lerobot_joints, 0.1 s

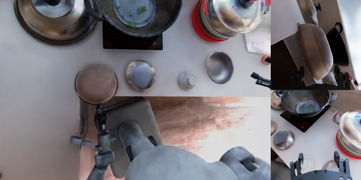R joints -65 45 105 -123 51 59 70, 256 -424 347, 75 33 -57, 41 -91 0, 70. L joints 30 38 46 -106 -98 -43 -30, 296 124 19, 97 -24 5, -12 -26 96, 70. Camera 356 82 766, -6 -18 -98, -32 -93 19
{"right_j1.pos": -65.1, "right_j2.pos": 44.6, "right_j3.pos": 105.2, "right_j4.pos": -122.7, "right_j5.pos": 50.5, "right_j6.pos": 59.4, "right_j7.pos": 70.2, "right_grip.pos": 100, "left_j1.pos": 29.6, "left_j2.pos": 38.2, "left_j3.pos": 45.6, "left_j4.pos": -106.0, "left_j5.pos": -98.2, "left_j6.pos": -42.6, "left_j7.pos": -30.1, "left_grip.pos": 100}

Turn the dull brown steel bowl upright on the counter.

{"right_j1.pos": -65.1, "right_j2.pos": 44.6, "right_j3.pos": 105.2, "right_j4.pos": -122.7, "right_j5.pos": 50.5, "right_j6.pos": 59.4, "right_j7.pos": 70.2, "right_grip.pos": 100, "left_j1.pos": 28.8, "left_j2.pos": 38.1, "left_j3.pos": 45.1, "left_j4.pos": -107.0, "left_j5.pos": -99.4, "left_j6.pos": -41.4, "left_j7.pos": -30.0, "left_grip.pos": 100}
